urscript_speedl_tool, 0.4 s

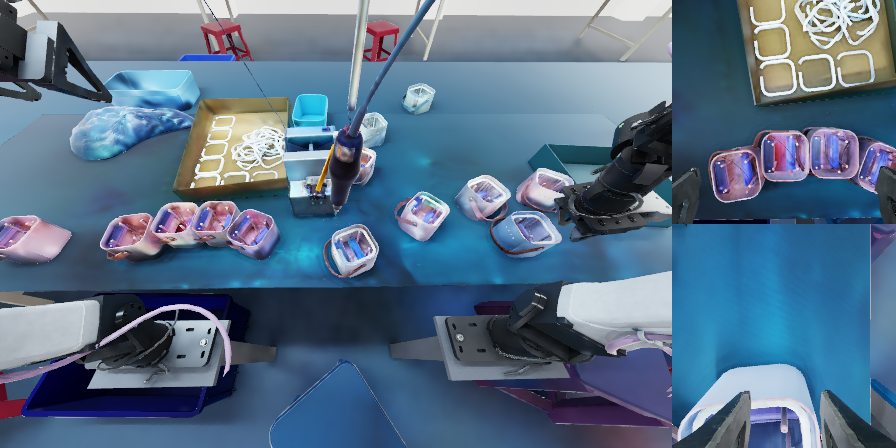R 497 365 223, 32 95 -4, -3 -3 -100, 36. L -359 136 292, -1 87 49, 100 2 0, 90. Camera 457, 1 84 54, 100 -1 0

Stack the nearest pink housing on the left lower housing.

speedl(in_tool([-0.042, 0.033, -0.020, 0.02, 0.00, -0.06]), a=5) # right
rq_move(152) # right
speedl(in_tool([0.000, 0.000, 0.000, 0.00, 0.00, 0.00]), a=5) # left
rq_move(0) # left
